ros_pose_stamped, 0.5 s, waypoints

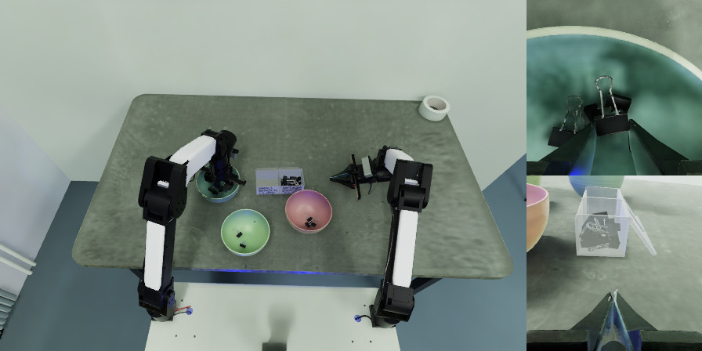R 444 -209 27, 1 97 -25, 100 1 7, 0. L 389 177 28, -2 1 -100, -38 -93 0, 25. Camera -162 34 922, 56 0 -83, 2 -100 1
right_pose: {position: {x: 0.4442, y: -0.2085, z: 0.0266}, orientation: {x: -0.542, y: -0.575, z: -0.450, w: 0.416}}
right_gripper: {position: 0.0000}
left_pose: {position: {x: 0.3892, y: 0.1768, z: 0.0281}, orientation: {x: -0.981, y: 0.193, z: 0.012, w: 0.001}}
left_gripper: {position: 0.0251}

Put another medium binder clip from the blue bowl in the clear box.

right_pose: {position: {x: 0.4442, y: -0.2086, z: 0.0267}, orientation: {x: -0.541, y: -0.575, z: -0.450, w: 0.416}}
left_pose: {position: {x: 0.3723, y: 0.2032, z: 0.1056}, orientation: {x: -0.981, y: 0.192, z: 0.008, w: 0.005}}
left_gripper: {position: 0.0000}
